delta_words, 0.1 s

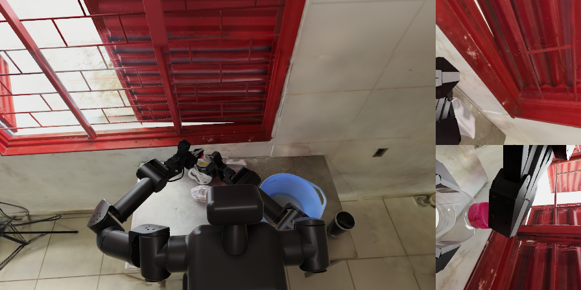R -96 1195 705, -69 34 64, 68 0 74, 65. L -97 1113 710, 62 40 68, 74 1 -68, 0. Camera 1392, -1 83 56, 100 1 0

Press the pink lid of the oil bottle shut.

R right 0 close 41 L left 5 up 1 near 10 tipnear 1 open 40
